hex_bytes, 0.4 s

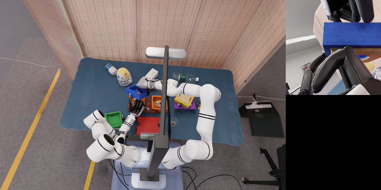R 20 1035 601, -3 94 -33, -78 18 59, 31, tips -17 91 123, -33 117 147, -32 73 91, -46 74 76, -62 80 65. L -56 1050 590, -41 -46 79, 60 51 61, 31, tips 17 90 118, 41 118 147, 35 74 84, 48 75 70, 64 78 60. Camera 1301, 1 87 49, 100 -1 0

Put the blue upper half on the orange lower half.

7FF7FE82880C8037FFFFF82083879C80977A7D1800800800800800800800800800800800800800800800FFF800800800800800800800800800800800800800800800
